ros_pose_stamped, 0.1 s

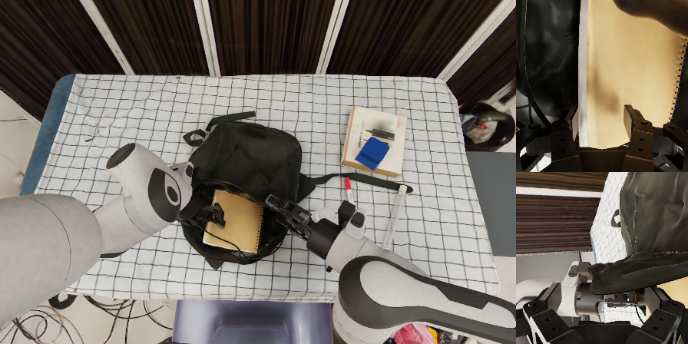R 446 -33 196, 51 81 -29, -16 -25 -96, 85. L 426 130 51, -20 -42 -88, 10 -91 41, 45. Camera 283 -15 835, 36 4 -93, 7 -100 -1
right_pose: {position: {x: 0.4460, y: -0.0331, z: 0.1956}, orientation: {x: -0.773, y: 0.223, z: -0.163, w: 0.572}}
right_gripper: {position: 0.0849}
left_pose: {position: {x: 0.4264, y: 0.1298, z: 0.0513}, orientation: {x: 0.970, y: 0.027, z: -0.110, w: 0.215}}
left_gripper: {position: 0.0450}

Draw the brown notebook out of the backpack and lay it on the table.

right_pose: {position: {x: 0.4459, y: -0.0330, z: 0.1954}, orientation: {x: -0.772, y: 0.223, z: -0.163, w: 0.572}}
left_pose: {position: {x: 0.4258, y: 0.1238, z: 0.0455}, orientation: {x: 0.970, y: 0.028, z: -0.109, w: 0.215}}
